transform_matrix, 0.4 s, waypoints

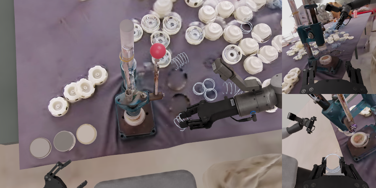R 347 -130 185, -6 94 -33, 75 -17 -64, 29. L 251 174 149, 46 -88 12, -84 -48 -24, 63. Camera 224 2 1011, 25 -4 -97, -15 -99 0
right matrix: 0.662 0.746 -0.064 0.347 0.286 -0.174 0.942 -0.130 0.692 -0.642 -0.329 0.185; gripper: 0.029
left matrix: -0.273 -0.844 0.461 0.251 -0.008 -0.477 -0.879 0.174 0.962 -0.243 0.123 0.149; gripper: 0.063

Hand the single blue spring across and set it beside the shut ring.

right matrix: 0.802 0.586 -0.118 0.305 0.081 0.088 0.993 -0.069 0.592 -0.805 0.023 0.226; gripper: 0.012
left matrix: -0.480 -0.811 0.334 0.240 0.225 -0.481 -0.847 0.105 0.848 -0.331 0.413 0.199; gripper: 0.059
